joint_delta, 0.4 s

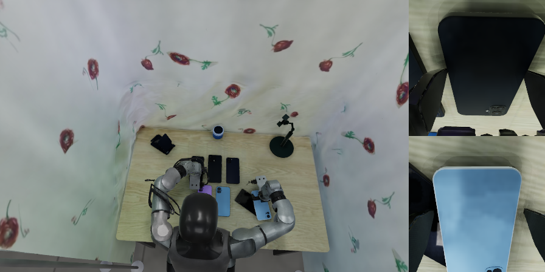R joints -61 -70 55 15 89 70 -2, 249 -269 20, 8 1 -100, 20 -98 1, 81. L joints -100 27 -113 40 21 -31 -40, 354 59 14, 25 0 -97, -3 100 -1, 69. Camera -86 -6 1206, 48 3 -87, 9 -100 1

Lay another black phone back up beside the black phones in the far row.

R500500500500500500500501 L498497497508500499499459
